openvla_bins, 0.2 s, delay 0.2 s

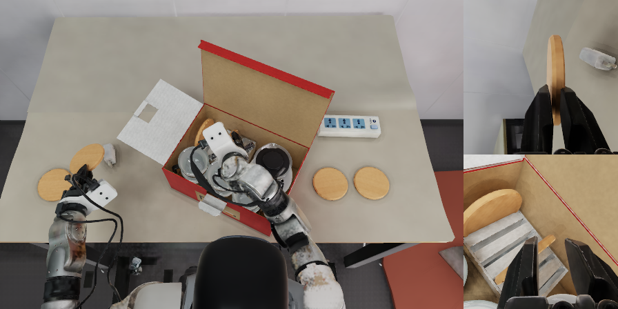R -6 -42 824, -9 -55 83, 85 -48 -22, 21. L -341 37 799, -9 -73 68, 34 62 71, 7. Camera 876, -1 -43 -90

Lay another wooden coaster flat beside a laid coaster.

127 128 128 124 126 145 63 127 136 139 122 121 134 0
